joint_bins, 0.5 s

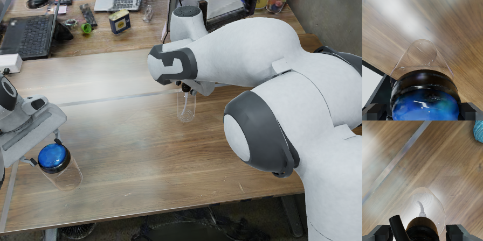R joints 22 31 -9 -101 6 131 105, 641 -84 161, 0 0 -100, -76 -65 0, 53. L joints 19 14 -3 -124 -13 110 25, 453 338 173, -37 -34 -87, 69 -73 -1, 72. Camera 5 27 880, 57 -9 -82, -15 -99 0

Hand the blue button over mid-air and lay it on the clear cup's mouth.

128 128 128 129 128 128 128 143 129 128 127 128 129 128 127 255
